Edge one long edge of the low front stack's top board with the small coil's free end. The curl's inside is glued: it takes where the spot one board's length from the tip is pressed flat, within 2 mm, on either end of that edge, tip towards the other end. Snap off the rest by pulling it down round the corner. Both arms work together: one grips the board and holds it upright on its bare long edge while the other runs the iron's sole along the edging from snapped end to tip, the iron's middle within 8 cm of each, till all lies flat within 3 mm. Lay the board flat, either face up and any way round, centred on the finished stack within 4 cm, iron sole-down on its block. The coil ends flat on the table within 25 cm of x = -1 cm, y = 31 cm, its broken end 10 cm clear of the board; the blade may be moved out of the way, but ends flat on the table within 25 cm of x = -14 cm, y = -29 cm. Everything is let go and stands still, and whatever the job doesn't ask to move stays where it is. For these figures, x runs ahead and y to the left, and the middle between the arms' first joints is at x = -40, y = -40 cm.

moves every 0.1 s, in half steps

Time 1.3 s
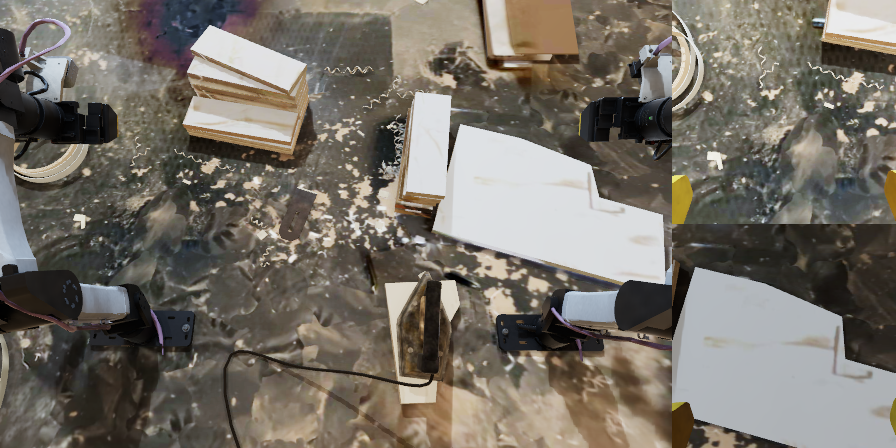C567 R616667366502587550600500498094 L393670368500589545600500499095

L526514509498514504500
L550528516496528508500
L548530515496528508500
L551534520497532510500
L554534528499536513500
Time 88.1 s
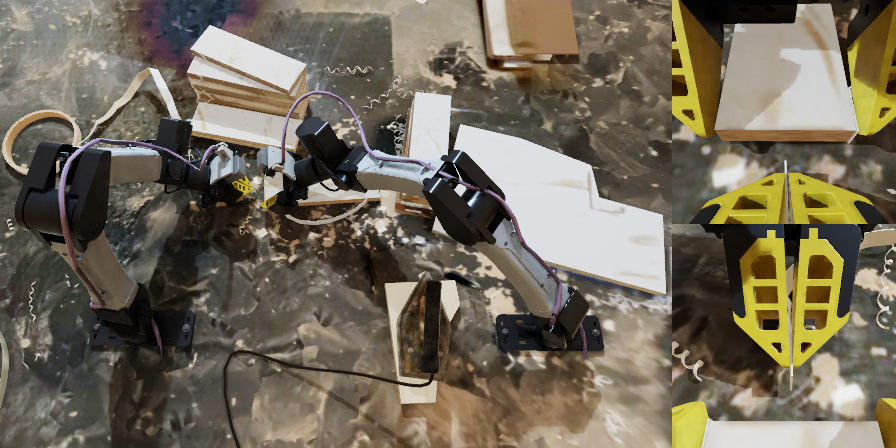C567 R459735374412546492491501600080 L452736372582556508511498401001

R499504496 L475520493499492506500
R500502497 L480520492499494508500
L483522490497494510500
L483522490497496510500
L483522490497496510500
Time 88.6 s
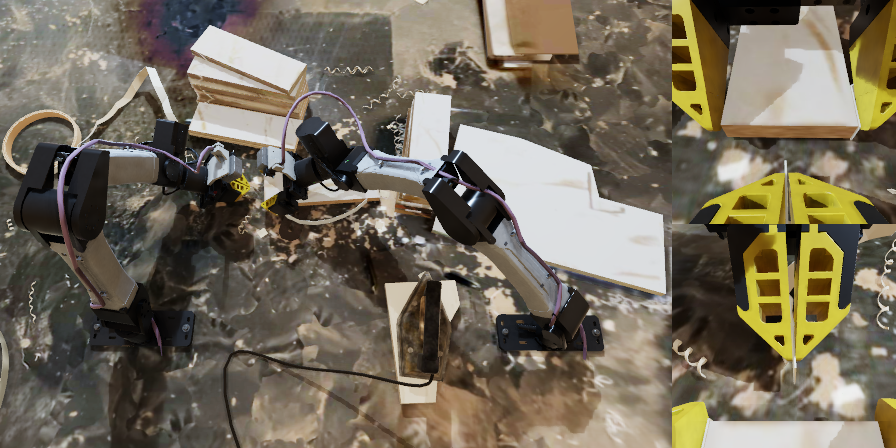C567 R459735374412546492491501600080 L452736373583555509512499401001

R500502497 L483522490495496511500
R500502497 L483522490495494511500
L483522490495494511500
L483522490495494511500
L483522490495494511500
L483522490495496511500
L483522490495496511500
L486522490495496511500
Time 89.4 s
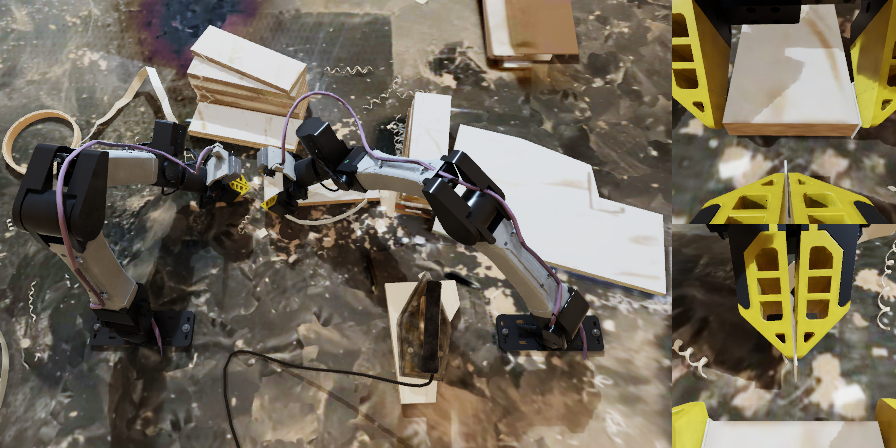C567 R459735374412546492491501600080 L451736373583555510512500401001

L486522490495496511500
L487522489493496510500
L487522489493496510500
L486520490493496510500
L487522489493496510500
L487520489493496510500
L487520489493496510500
L487520489493496510500
L487520489493496510500
L489520491493496510540
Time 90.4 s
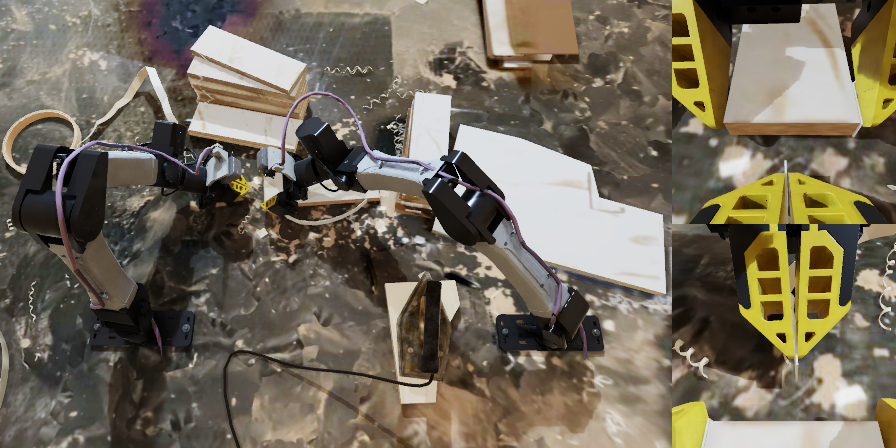C567 R459735374412546492491501600080 L451736372582556511513500401008

L489518491494496509540
L491506494496498505540
L501484504502502499521
R500496500 L495460503502502499514
R500490500 L493432505504502495500
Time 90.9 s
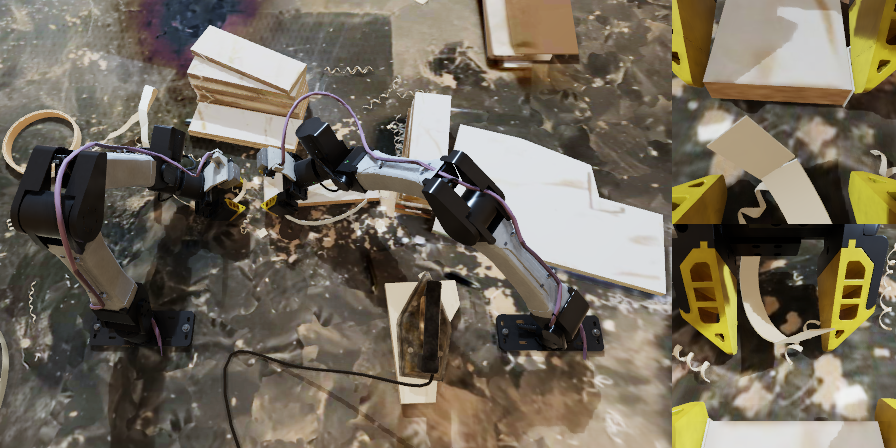C567 R459735374412546491491501600080 L448739370579561509515495401060

R500484500 L494408509510504493500
R500476500 L496392512520508491500
R500470503 L503404508534514488500
R500462503 L508422501541518485500
R498456501 L513436498550520484500
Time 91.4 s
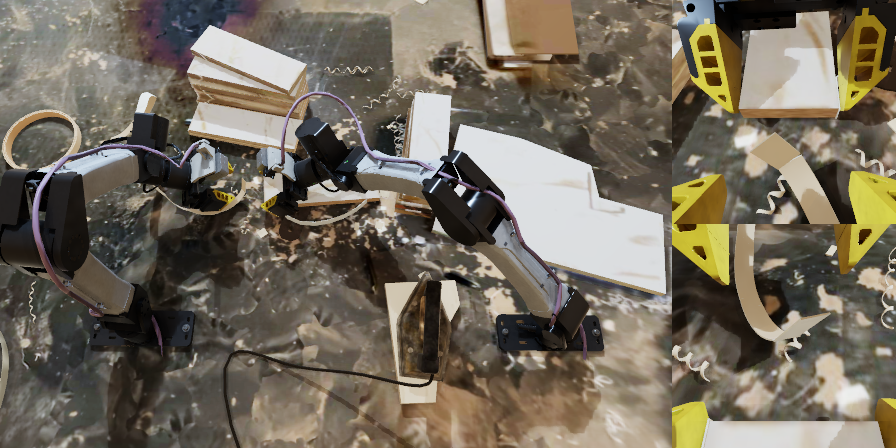C567 R459735373412546491491502600080 L445727370578560515513507401060

R500448503 L517442496553522482500
R498442504500500503490 L517438500558524481500
R498434504498502504490 L519432509565524481500
R495424506495502506490 L519430509568524481500
R493416507491502509490 L519434506568524481500
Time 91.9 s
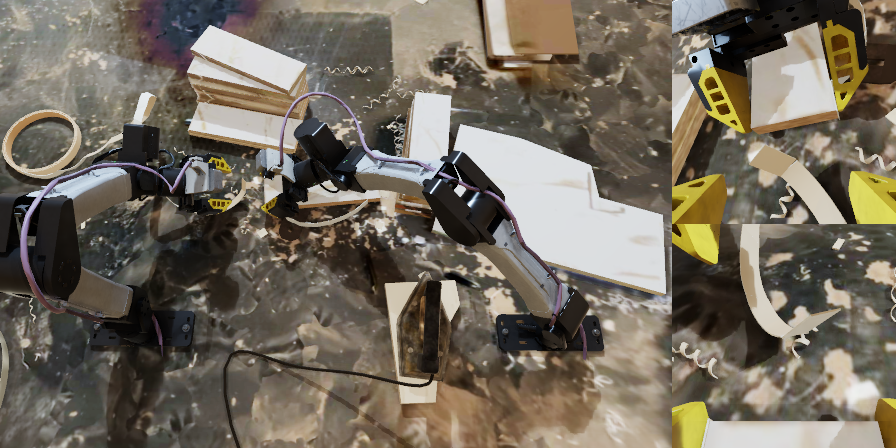C567 R459735372413549490491505599080 L445723368582553523505533406060

R491408509490502510490 L520434508568526481500
R489402508488502514490 L519434509569526483500
R488396511489502515490 L517434507570526485500
R485390513488502518490 L518436504571526486500
R484384516489502520490 L517436503571526486500
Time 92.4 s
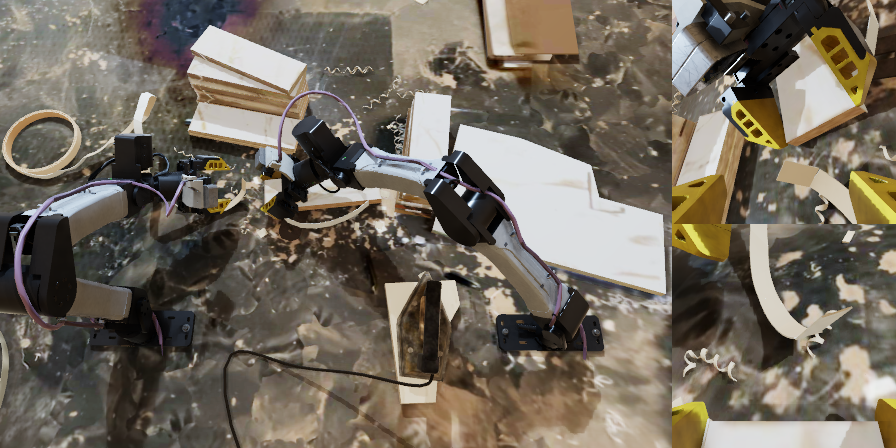C567 R459734370415550484491516598080 L445719367585543530497560420060

R481378518492502523490 L517438503571526486500
R481372521496502525490 L516440501572526488500
R477366523498500528490 L516440501573526489500
R475360527499500530490 L516438498575526491500
R475362530505500531490 L516442501559522490500
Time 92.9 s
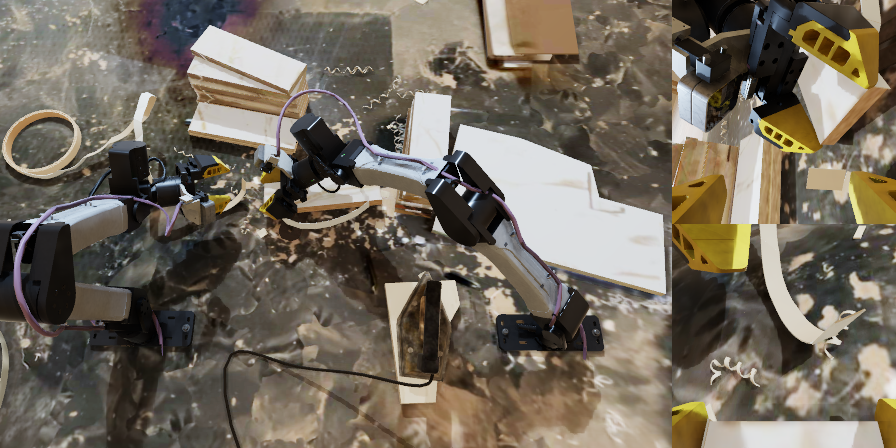C567 R459732368415549479492527596080 L446716367588532534491582444060

R475360530505502531490 L514442500559522490500
R478366531503502532490 L513448501546518492500
R476362529500502532490 L512454499536516492500
R476362532506502533490 L512458499526514491500
R477360533507502534490 L510460497521512492500
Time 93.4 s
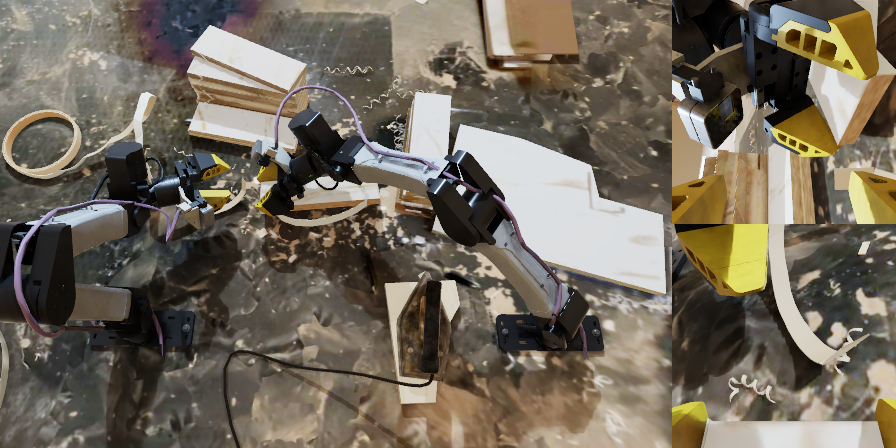C567 R458728367414546477493534594080 L446714367590527535490590458060

R479366532508500531490 L510464497517512493500
R480366531508500531490 L509466496517512493500
R479362532509500533490 L510466497514512492500
R480364531506502533490 L512466496514512492500
R482368530506502533490 L512466496514510492500
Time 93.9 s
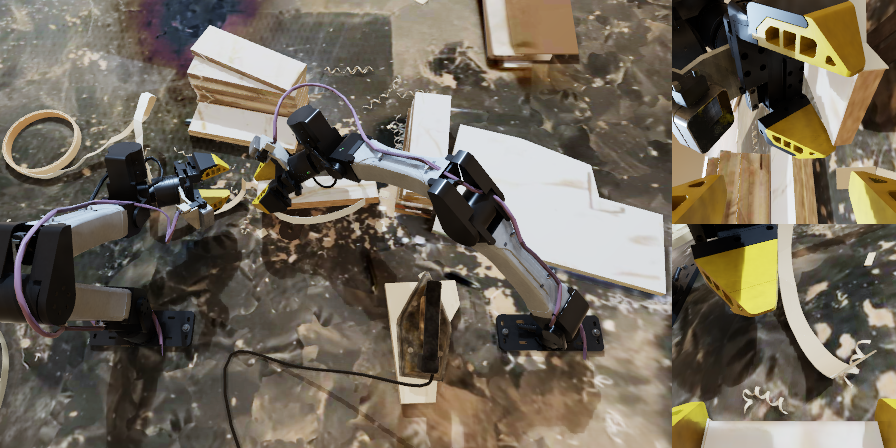C567 R457725367414543475493540592080 L446714367590526535490591459060

R483370532510502532490 L512466496514510492500
R483372534513502532490 L512466496514510492500
R483372534516502533490 L510466497513510494500
R484372536518500532490 L510466497513510494500
R484374536519500533490 L512466496511510492500
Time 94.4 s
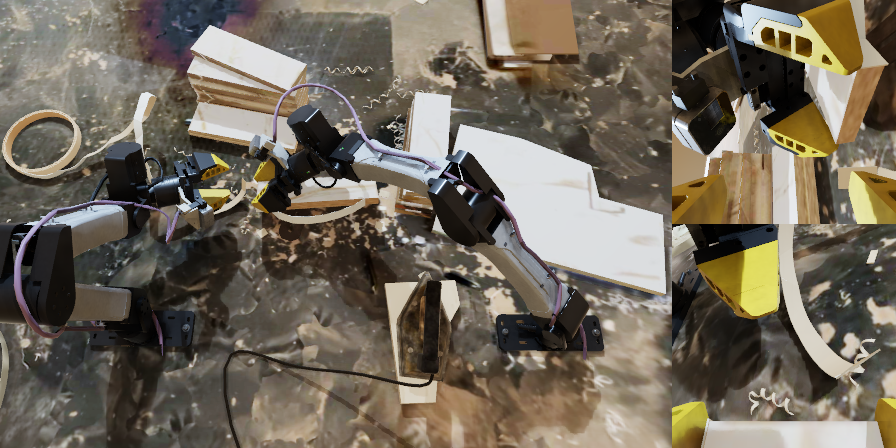C567 R457725367413543474494542590080 L446713367590526535490591460060

R484374536519500533490 L512468496511510492500
R484380533518500532490 L512468496511510492500
R484380533518502532490 L512468496511510492500
R485380535518502532490 L510468497511510492500
R485382535519502531490 L512468496511512492500
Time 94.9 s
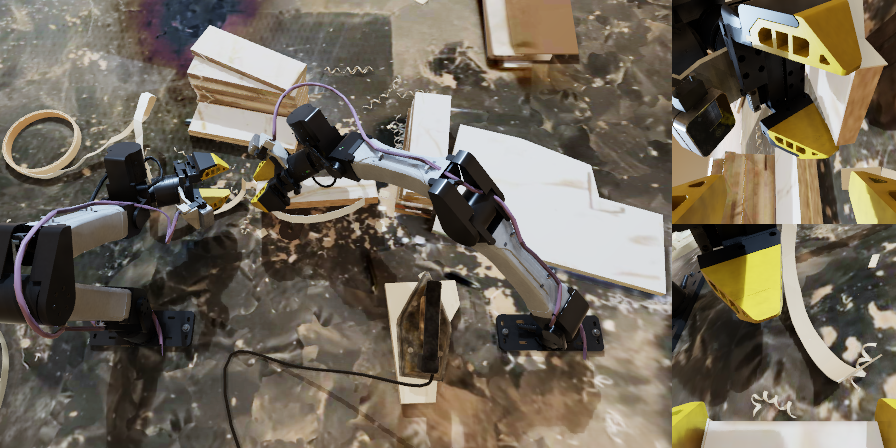C567 R457724366413542474493543590080 L446713367590525535490591461060

R487382536519502531490 L509472496510510493500
R485382535520502532490 L509474496508510494500
R487382536520502532490 L509476499508508494500
R485382535519502531490 L509476499508508494500
R485382535519502531490 L509476499509508496500
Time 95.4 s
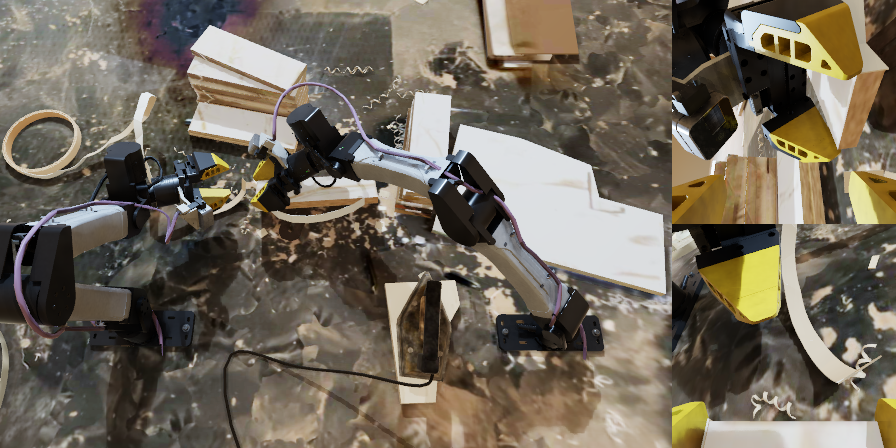C567 R457724367413542474493543590080 L446712367591524534490592461060

R485382535519502531490 L509476499508508494500
R485382535519502531490 L509476499508508494500
R485382535519502531490 L509476499508508494500
R485382535519502531490 L509478499507508495500
R485386530518500529490 L509478499507508495500
R490400524516500526490 L506478501507506495500
R496424518511500519490 L506480501508504497500
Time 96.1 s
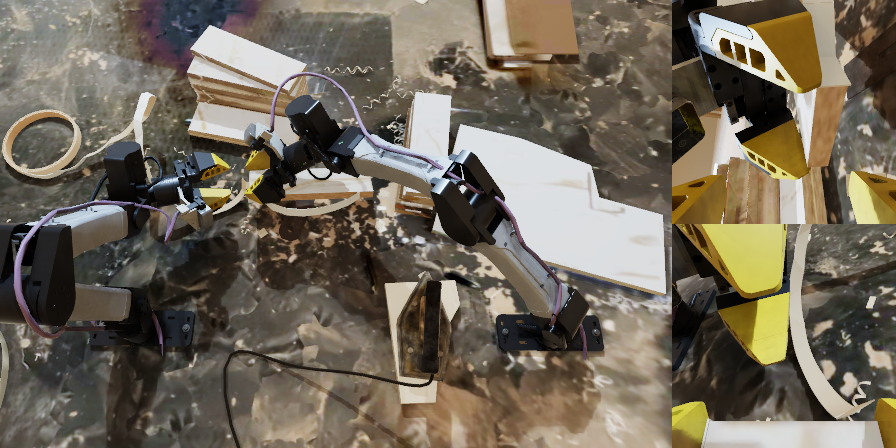C567 R454717368410536475490538592080 L447712367591523533491592462060

R500442514508502514490 L506480501508504497500
R502446513508502511490 L506480501508504497500
R501446512508502511490 L504482502506504498500
R503448510508502511490 L504484502505504497500
R504448512508502511490 L506484501505504497500
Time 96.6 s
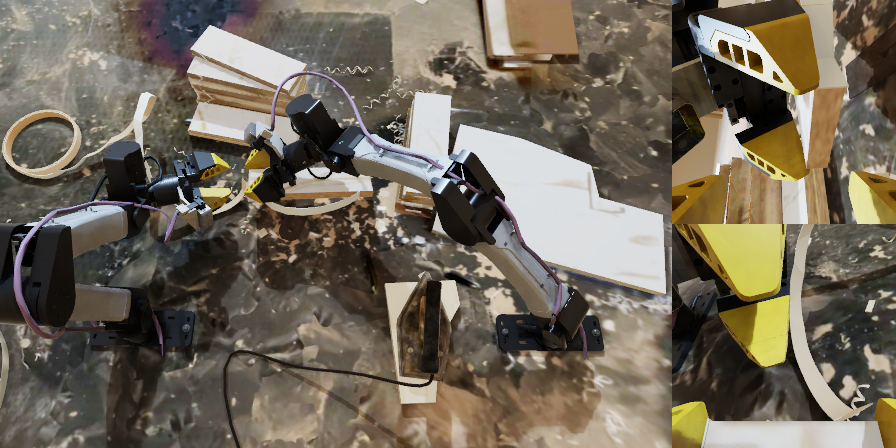C567 R454716369410536475489538592080 L447711367591523533491592463060

R503448510508502511490 L506482501505504497500
R503448510508502511490 L506484501505504497500
R503450510507502510490 L506484501505504497500
R504450512507502510490 L506484501505504497500
R503450510507502510490 L506484501505504497500
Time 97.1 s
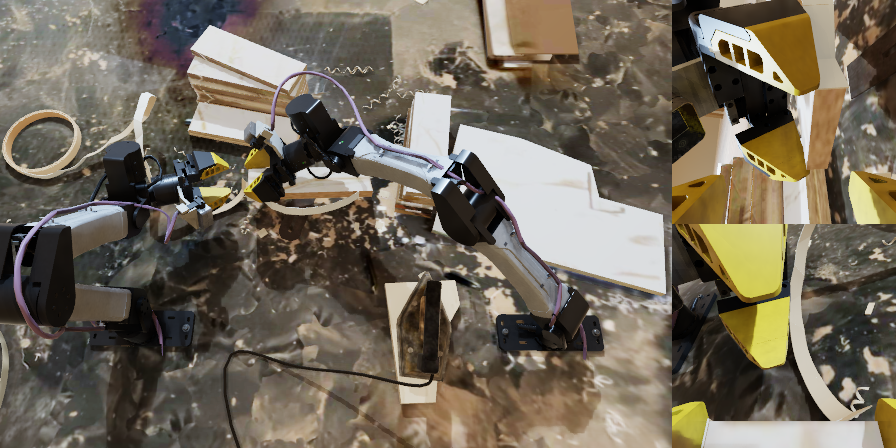C567 R454716369410535475489537592080 L447711367591523534491592463060

R503450510507502510490 L504486499503504498500
R504450509507502510490 L504486499504504499500
R503450510507502510490 L504486499503504498500
R503450510507502510490 L504486499503504498500
R503450510507502510490 L504486499503504498500
R503450510507502510490 L506486501504506499500
R503450510507502510490 L506486501504506499500
R504452509507500510490 L506486501504506499500
R500500500500500500490 L500500500500500500500
R500500500500500500490
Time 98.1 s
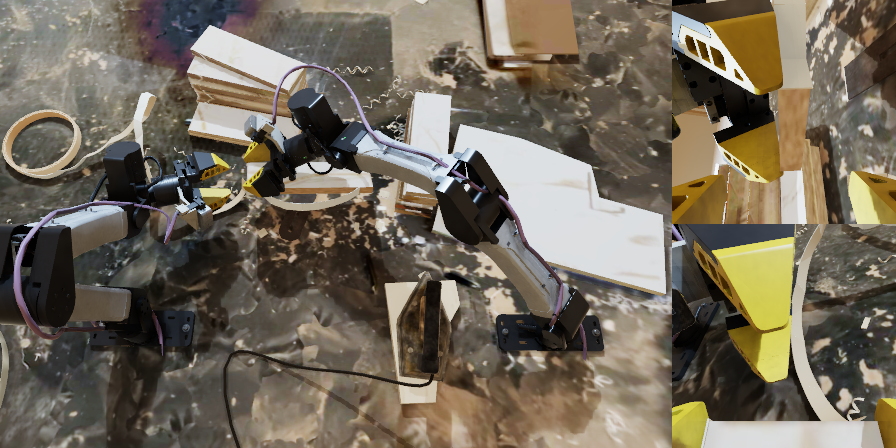C567 R454711370409533476489535593080 L447712366591523533491592462060

R499514498
R499516498
R499514498
R498516497 L514504502
R498516497 L528510505
R498516497 L539516509
R499516498 L542516514502500499500
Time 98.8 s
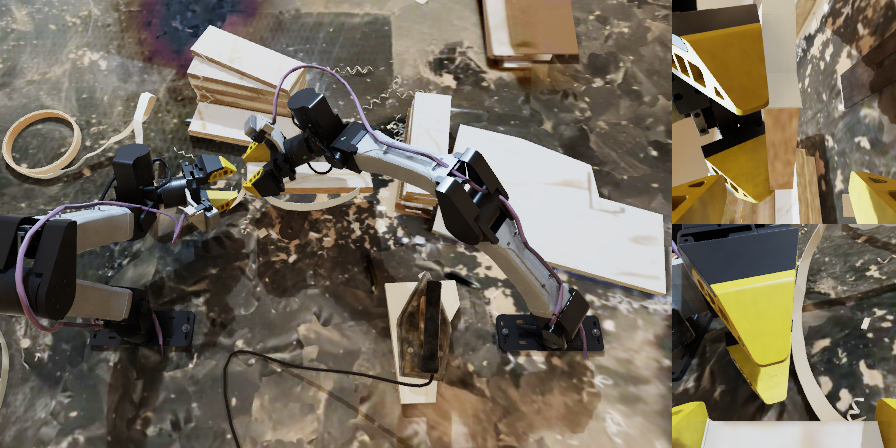C567 R454711370409533476489535593080 L451714366592524531490592461060

R499514496 L526506516
R499516498 L524502517506496498500
R498514497 L523500515506498498500
R499514498 L526506513
R499514498 L518504512
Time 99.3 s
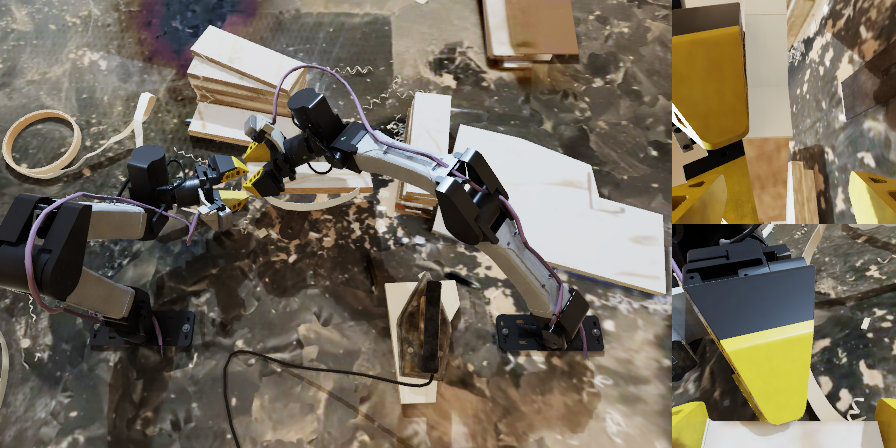C567 R454711370409533476489535593080 L455716367592523531490592461060

R499514496 L515500511
R499514496 L516498513
R499516498 L520502511
R498514497 L520502511
R499514498 L519500513
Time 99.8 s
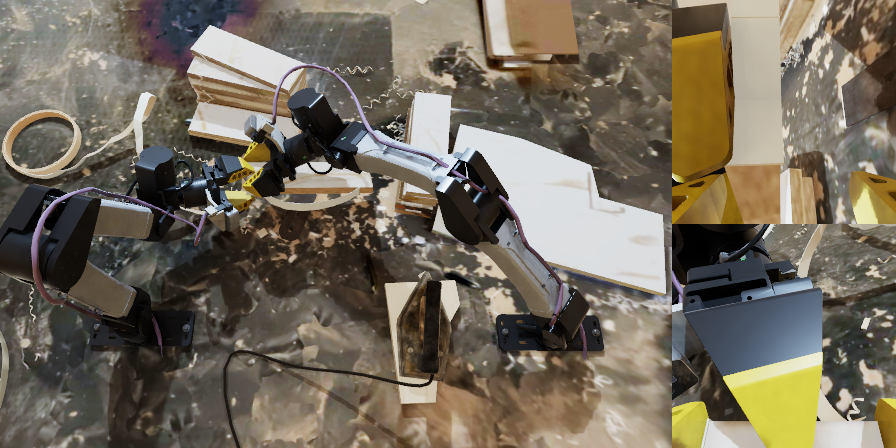C567 R454711370409533476489535593080 L458718368592523531490592461060

R499514498 L514498512
R499514498 L509496513
R499514496 L506492513
R498514497 L505492511
R498514497 L507492510
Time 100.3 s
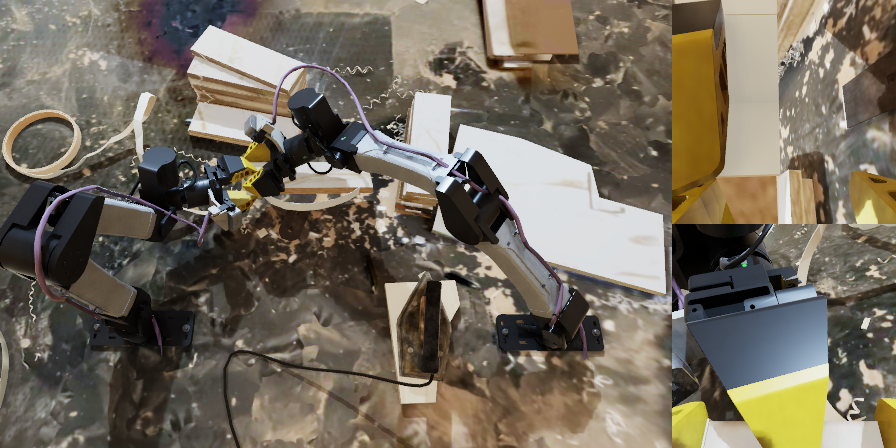C567 R454711370409533476489535593080 L459718368592523532490592461060

R499514498 L506494508
R499514498 L506494508
R499514498 L506494508
R499514498 L506494508
R499514498 L506494508
R499514498 L506494508
R499514498 L503494508
R498512497 L503494508
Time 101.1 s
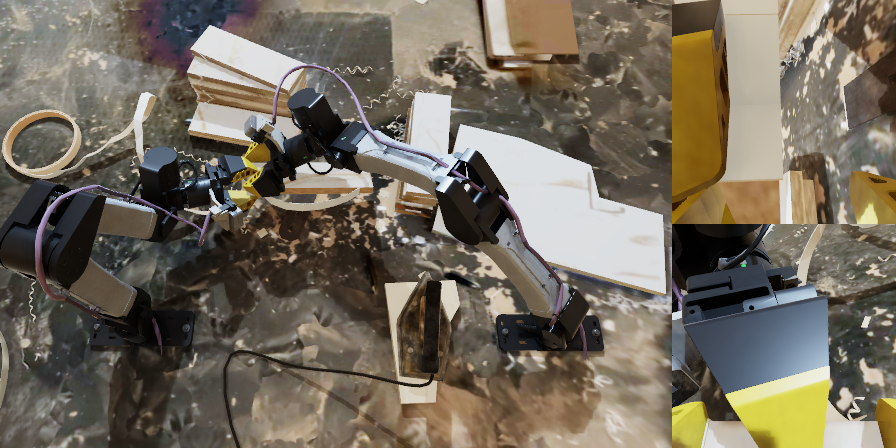C567 R454712370409533476489536593080 L460718368592523532490592462060

R499512498 L503494508
R499512498 L503494508
R500512500 L503494508
R499512498 L503492508
R499512498 L503492508
R499512498 L502494506
R500512500 L502498503
R500512500 L501498502
R499512498 L501498502
R499512498 L501496502
R500512500 L501496502
R500512500 L501496502
R500512500 L501498502
R500512500
R500512500
R500512500
R500512500 L505492504
R500512500 L508488504
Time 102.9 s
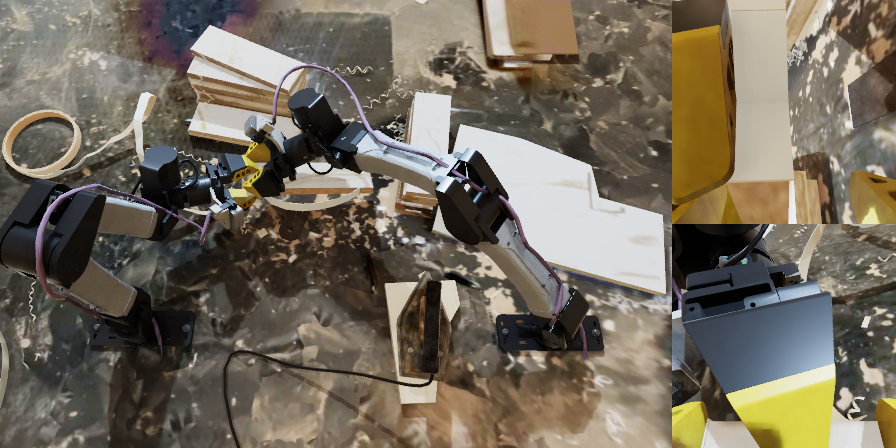C567 R454712370409533476489536593080 L460717369592522532491592463060

R500512500 L511486505
R500512500 L508486504
R500512500 L504490502
R500512500 L501492502
R500510500 L500494500
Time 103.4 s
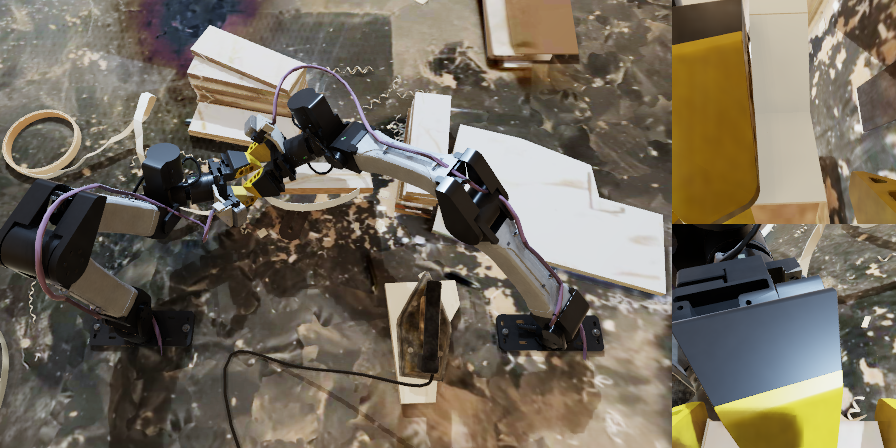C567 R454712370409533476489536593080 L462716370592522532491593463060

R500510500 L500496500
R500508500 L500494500
R500506500 L500494500
R500504500 L499496498
R501506502 L499496498
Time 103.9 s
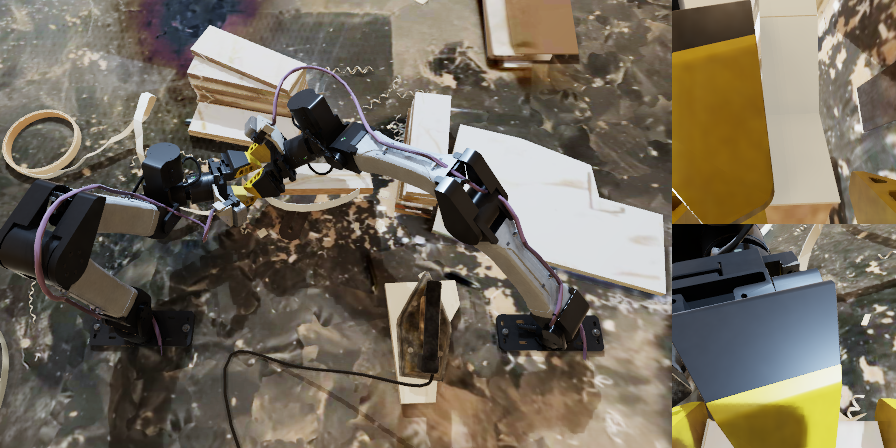C567 R454712370409534476489536593080 L462716370592522532491592463060

R500504500 L499496498
L499496498
hold
hold
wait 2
L500500500499500498460
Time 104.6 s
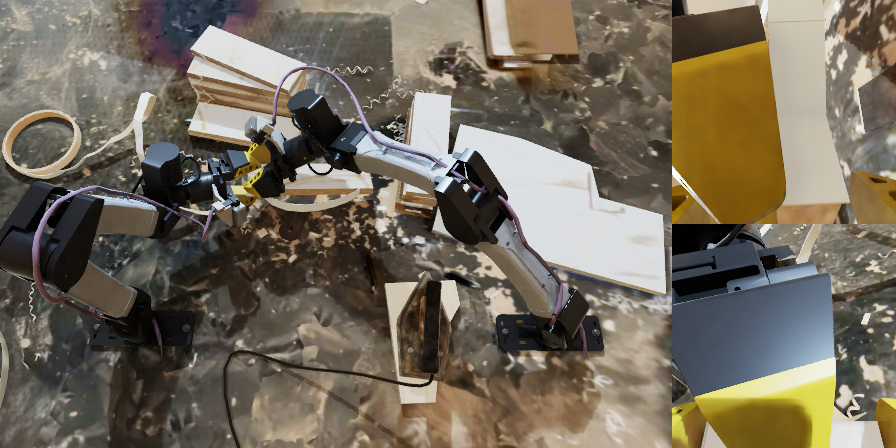C567 R454713370409534476489536593080 L461715370592522532491592463051

L500500500499500498460
L500500500499500498460
R501504502 L501496502503500498479
R501506502 L501494502502500496484
R501508502 L501496502500500497485
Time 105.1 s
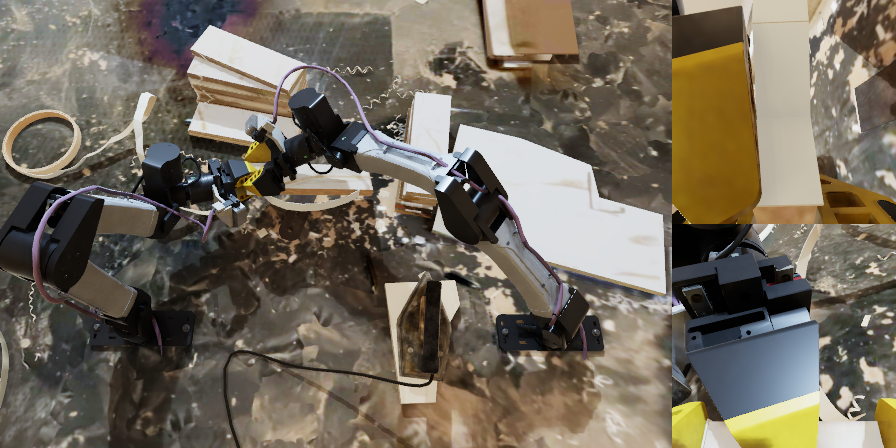C567 R454712370409533476489538592080 L461716370592523532490592462016

R501508502 L501496502500500497485
R500508500 L501496502
R501508502 L501496502
R501508502 L501496502
R501508502 L501496502
R500508500 L501496502
R501508502 L501496502
R500508500 L501496502
R500506500 L500496500
R500506500 L500494500
R500506500 L500494500
R500506500 L500494500
R500506500 L500496500
R500506500 L500496500
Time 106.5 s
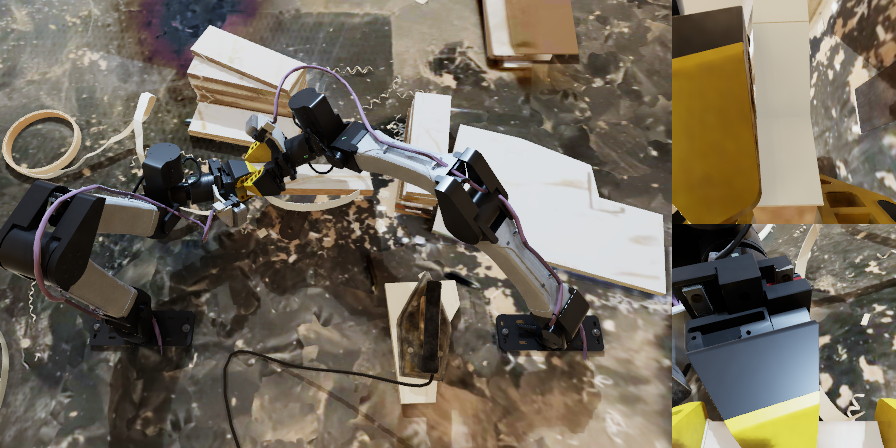C567 R454712370409533476489538592080 L462716370592523532490592462016

R500504500504500499514 L500494500
R500504500504500499510 L500494500
R501494504504500499509 L502494499
R503484508 L502494499
R510460515 L502494499507502500490
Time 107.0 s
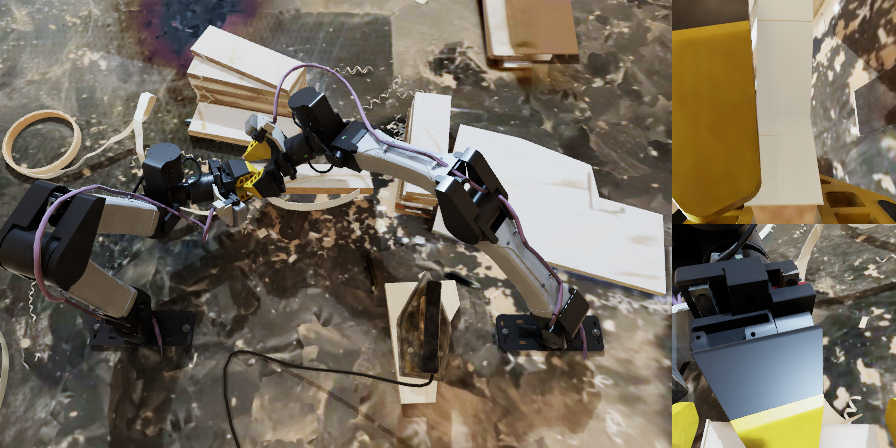C567 R454711371409533476489535593090 L462716370592523532492591459016

R521436522 L500494500508502501490
R536424513494502495500 L500494500508502501490
R556418507490504490500 L500496500508504501490
R563416499487506489500 L502496499508504501490
R566406475484510484500 L502496499508504501490
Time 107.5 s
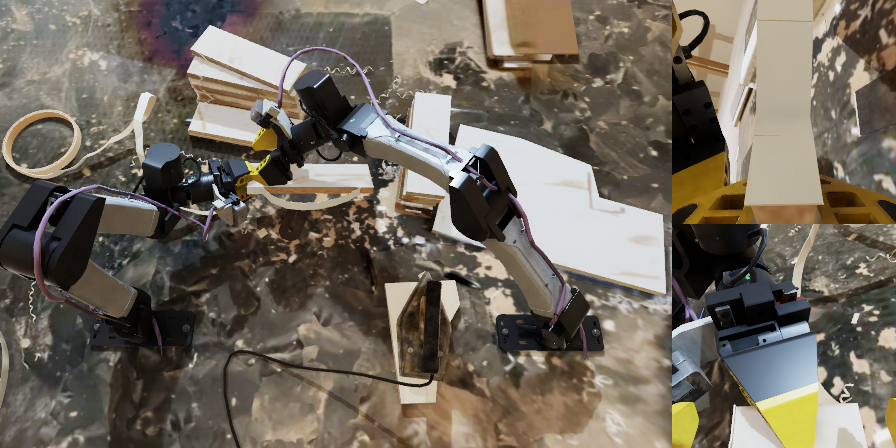C567 R460703373410538477493539592090 L462716370592523532492591459017

R568412454478512476500 L502496499508504501490
R570428440471518466500 L502496499508504501490
R571444437467522460500 L502496499508504501490
R572458429466524456500 L502496499508504501490
R572468422466526453500 L502496499508504501490
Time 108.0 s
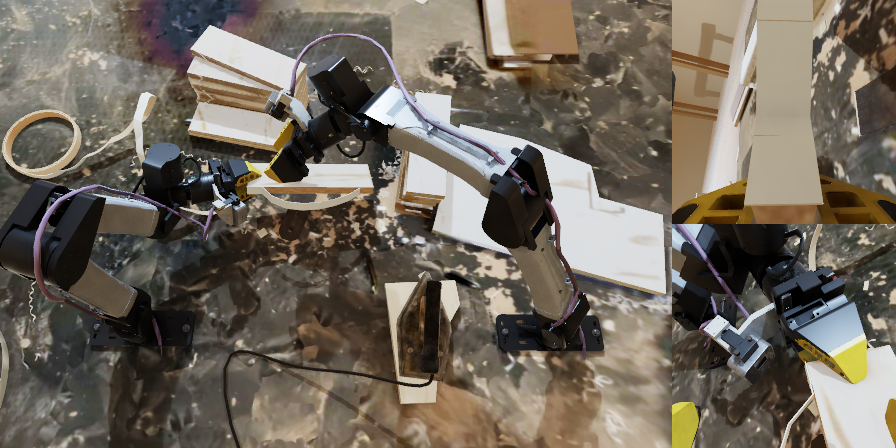C567 R471691364416551480510549587090 L462716370592523532492591459017

R576472421468528452500 L502496499508504501490
R580470423470532450500 L502496499507502500490
R564476445478526462500 L502496499
R567478445481526462500 L509498481488502496490
R572478442484528460500 L518502463471500494490
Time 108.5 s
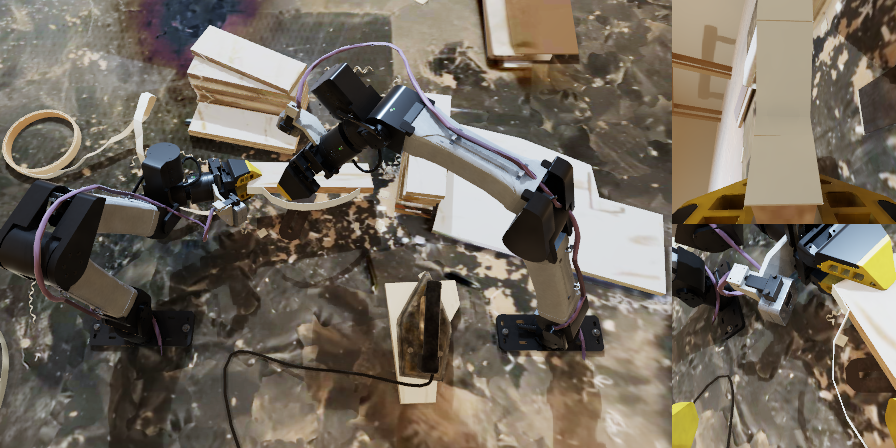C567 R481688352429568483534554577090 L462716369592522532492591460017

R561478452487524468500 L515504462469500495490
R565466444492526469500 L516504454461498493490
R570464440494530467500 L515506455455494495490
R565468449495528472500 L511508460459492495490
R570474443496530471500 L513510456455494495490
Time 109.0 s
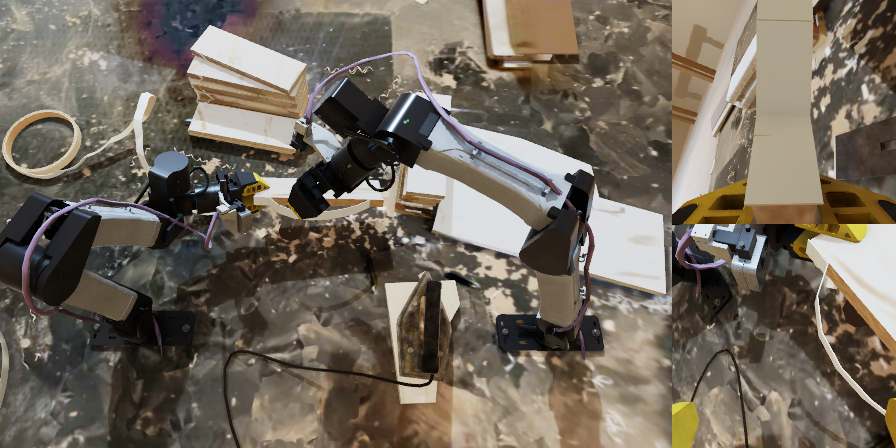C567 R490684342441580489552548571090 L466715361594523526495582444017

R577484443500532468500 L513512456452492495490
R572492449500530468500 L512508462458492496490
R575492444505532469500 L513506459458492496490
R579494446508534470500 L513506459455490495490
R577496450508534473500 L511508463458492496490
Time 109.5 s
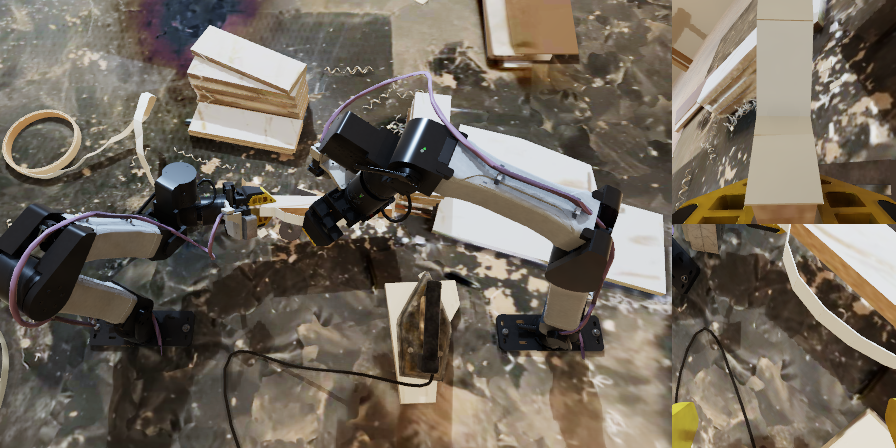C567 R500683330455590498568535564090 L470716353594526521499567426017

R579494449513534476500 L513510464456492497490
R581498452518536477500 L516512467456492497490
R582504454518536477500 L517512468459492497490
R581506452523536481500 L518512470459492497490
R582508457527536486500 L520512473459492497490
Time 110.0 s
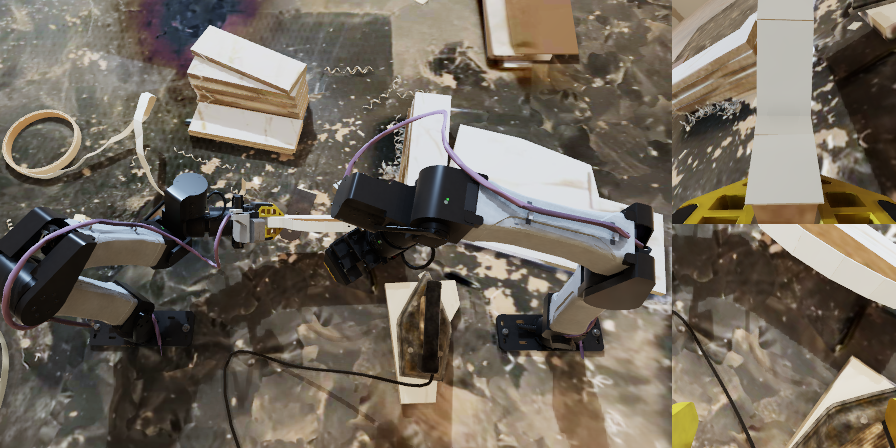C567 R511685317468594513579519558090 L474718346595529515500547412017

R583512458530536486500 L520512476460492496490
R583510461531534492500 L524516478460492496490
R581512465535534497500 L526518481460492496490
R578512469534534500500 L528514485463492497490
R575512471538532505500 L530510486464494494490
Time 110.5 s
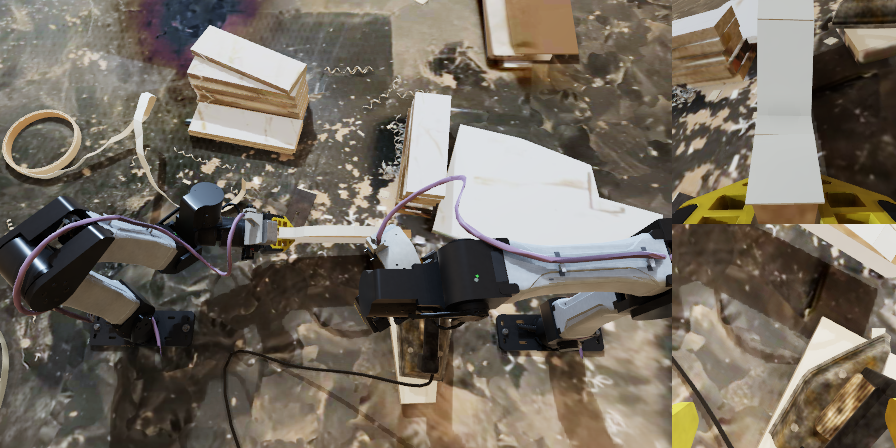C567 R524690303476592531585504552090 L479723340594533508501521402017

R574514472539530509500 L534506488465494493490
R567512480537528511500 L534500493470494492490
R563508485535526512500 L530496501479494491490
R556504492532526514500 L526490509490494490490
R557504497531524512500 L521488512496494488490
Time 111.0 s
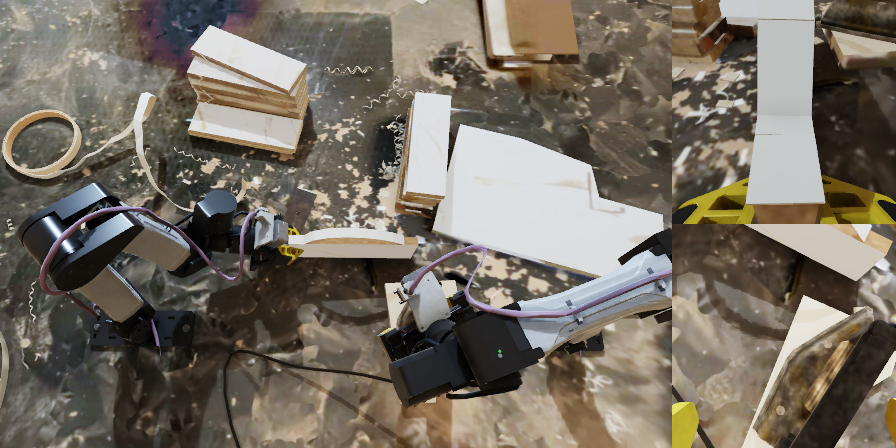C567 R532695293476585547588499547090 L483728336594534503502501400017

R551500503528520512500 L517488510500494490490
R543494509525518511500 L514488510501496492490
R534490517520516508500 L513494511504496492490
R526488523516514506500 L510498510505496494490
R522488528514512502500 L510502510507498493490
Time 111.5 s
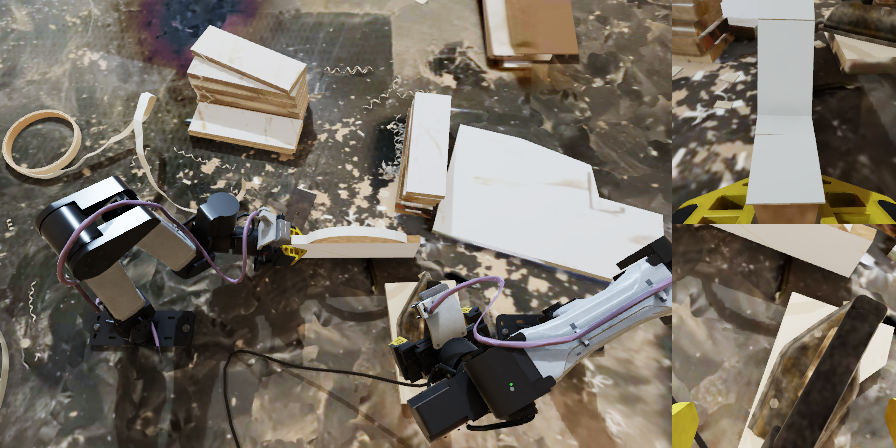C567 R537696290474579555591501541090 L484730336595532503503498400017

R520490525513508501500 L507504507507498495490
R520490525513506498500 L505508507505498497490
R520492525513506498500 L505512507
R521492522513504498500 L503512505
R521492522513504498500 L502508503
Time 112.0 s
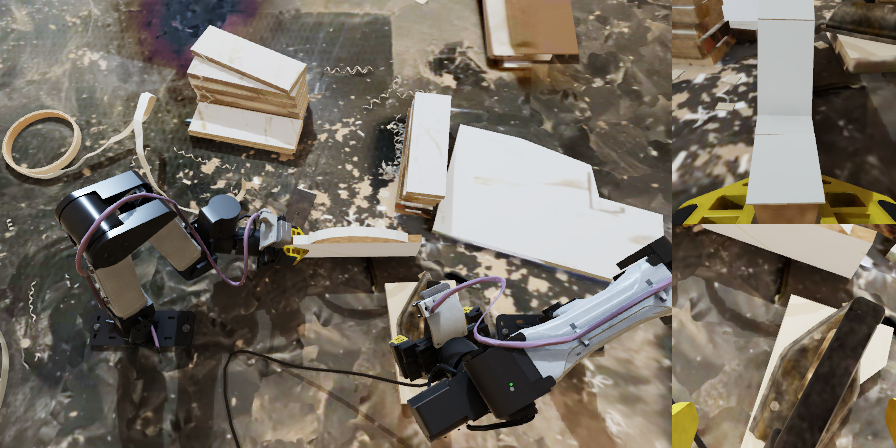C567 R537696290474579556592501540090 L485731337595530503503501400017

R521492522512504496500 L500506503
R521492522512504496500 L500506503
R521492522510504497500 L500506503
R521492522510504497500 L500506503
R521492522510504497500 L500506503
R521492522510504497500 L500504503
R521492522510504497500 L500504503
R517490520510504497500 L500504503
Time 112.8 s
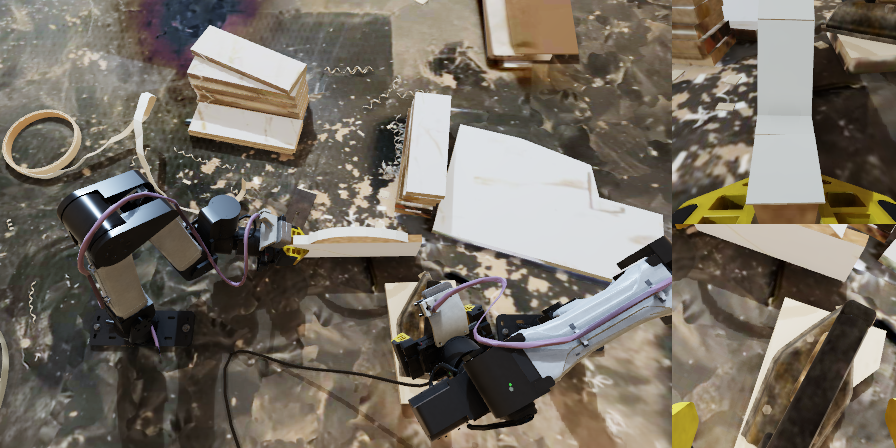C567 R538696291476578558592499540090 L485731337596529503503501400017

R512490514507504500500 L500504503
R507492510 L500504503
R503494505 L500504503
R502496503 L500504503
R502496503 L498504501
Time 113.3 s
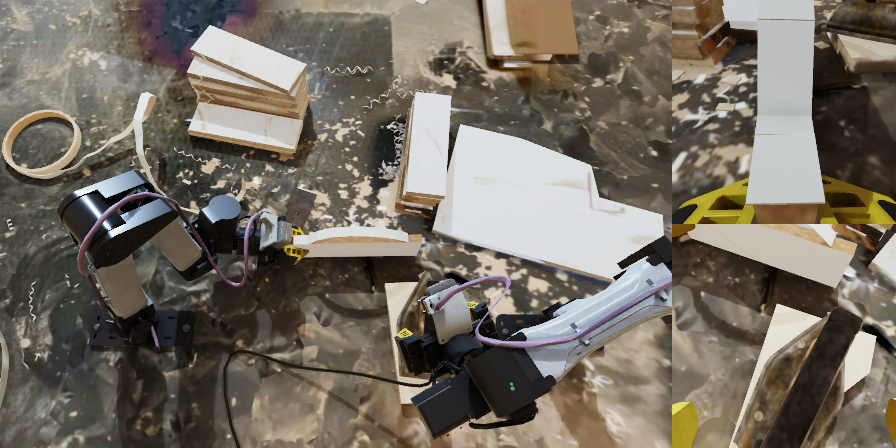C567 R539696292477577560592498538090 L486731337596529503503501400017

R501496502 L498504501
R501496502 L498504501
R501496502 L498504501
R501496502 L498504501
R501496502 L498504501
R501496502 L498504501
L498504501
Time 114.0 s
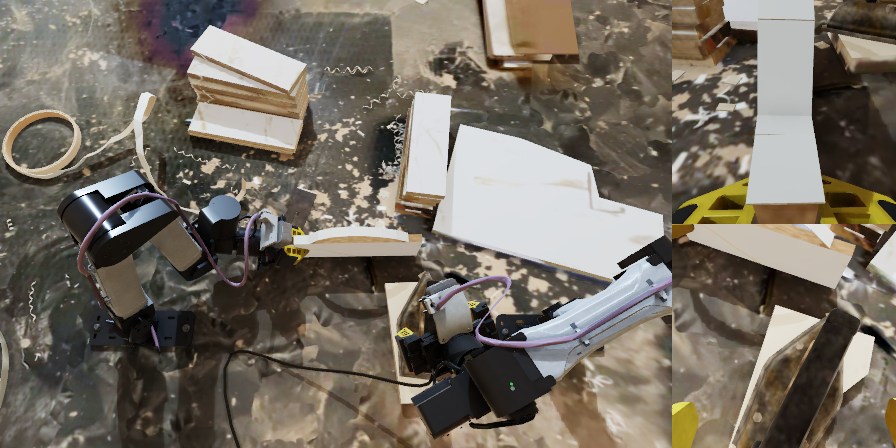C567 R539695293477576561592498538090 L486731337596529504503501400017

L498504501
L498504501
L498504501
L498504501
L497504500
R500520503500508500500 L500500500500500500490
R502540506501518502500 L502498499502502499490
R503556508500524500500
R502568506500526500500
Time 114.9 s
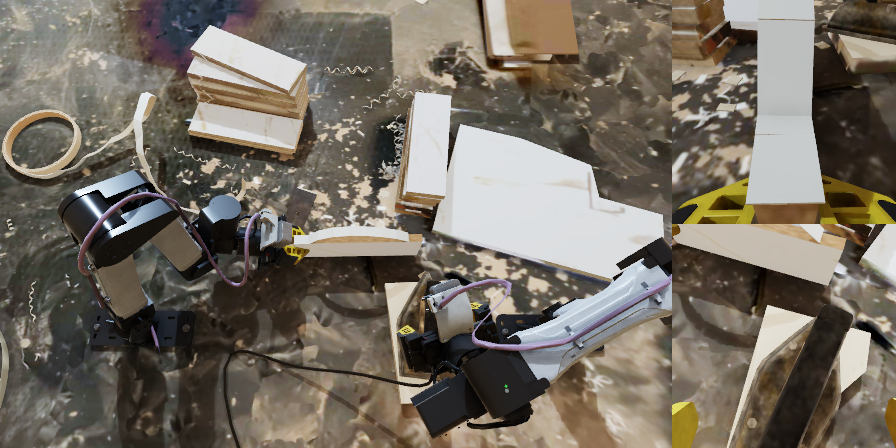C567 R541699293480576563595498532090 L486731337596529504503501400017

R498564504500524500500
R498558504498524501500
R498542504497518502500
R498540504497516500500
R500538503496514498500
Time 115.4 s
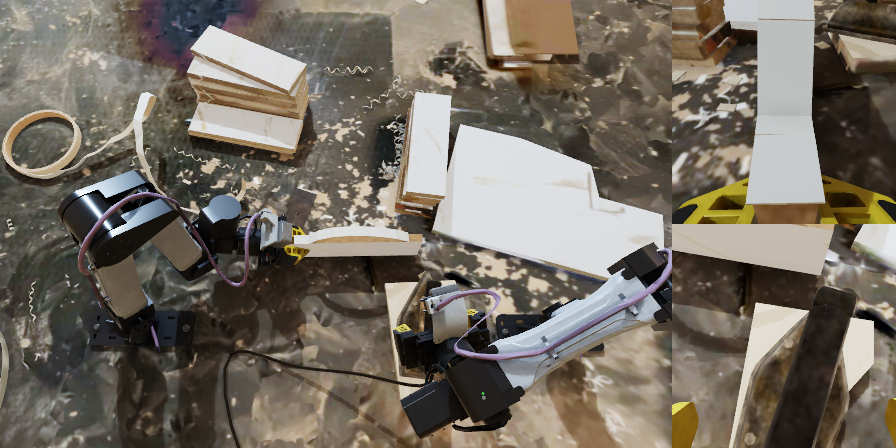C567 R540705294485575565597500522090 L486731337596529504503501400017

R502540503498514497500
R504536502497512495500
R504536502497512495500
R503536500497512495500
R506540501497512495500
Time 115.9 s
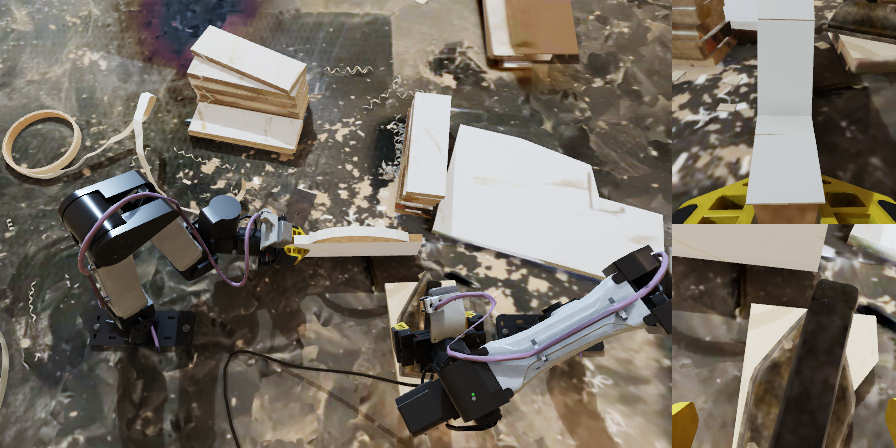C567 R540708295487574566598501518090 L486731337596529504503501400017

R506542501495512493500
R506536501495510493500
R504530499495508493500
R506526498495506493500
R507524500497506492500
